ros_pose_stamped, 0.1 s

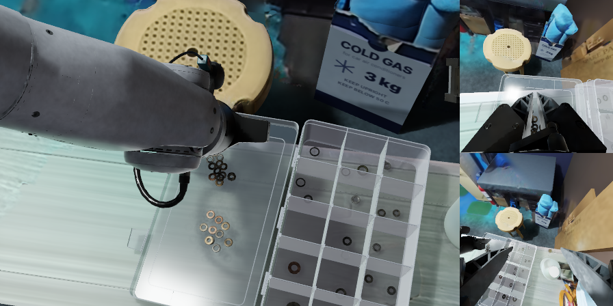R 453 -198 290, 54 7 -84, 15 -99 1, 82. L 478 68 36, 41 -15 -90, -1 -99 16, 6. Camera 95 3 826, 41 6 -91, 15 -99 0
right_pose: {position: {x: 0.4530, y: -0.1980, z: 0.2899}, orientation: {x: -0.955, y: -0.073, z: -0.287, w: 0.017}}
right_gripper: {position: 0.0821}
left_pose: {position: {x: 0.4776, y: 0.0677, z: 0.0357}, orientation: {x: 0.975, y: 0.010, z: 0.210, w: 0.079}}
left_gripper: {position: 0.0059}

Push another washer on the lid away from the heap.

left_pose: {position: {x: 0.4459, y: 0.0707, z: 0.0441}, orientation: {x: 0.975, y: 0.010, z: 0.208, w: 0.078}}
left_gripper: {position: 0.0054}
